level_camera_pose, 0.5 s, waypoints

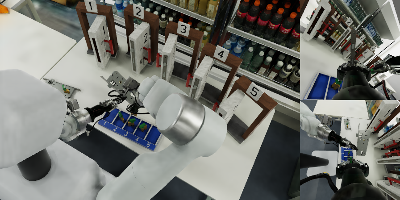R -83 970 527, -31 91 27, 50 -9 86, 9. L -124 1016 609, 79 19 59, 54 -67 -50, 20. Camera 1179, 0 86 51, 100 0 0
R479742382469591527550491586009 L469754402579519559554433450020

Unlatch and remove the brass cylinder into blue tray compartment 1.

R467744389473595515539497592000 L459753412571522567565444449000
